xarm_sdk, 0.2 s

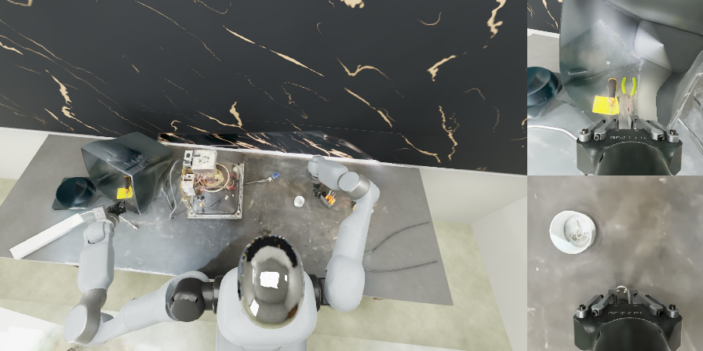R 572 -323 12, -2 -16 -99, 99 -17 0, 17. L 480 703 144, 77 18 -61, 22 -97 0, 17. Camera -88 29 1347, 51 -3 -86, -3 -100 2
right.set_servo_cartesian([571.7, -322.9, 11.7, 179.7, 9.4, 80.2])
right.set_gripper_position(143)
left.set_servo_cartesian([480.3, 703.0, 144.5, 179.8, -52.2, 13.0])
left.set_gripper_position(141)

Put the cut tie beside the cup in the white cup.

right.set_servo_cartesian([570.3, -323.3, 10.8, 180.2, 9.2, 80.2])
right.set_gripper_position(0)
left.set_servo_cartesian([480.3, 703.0, 144.5, 179.9, -52.3, 13.0])
left.set_gripper_position(153)
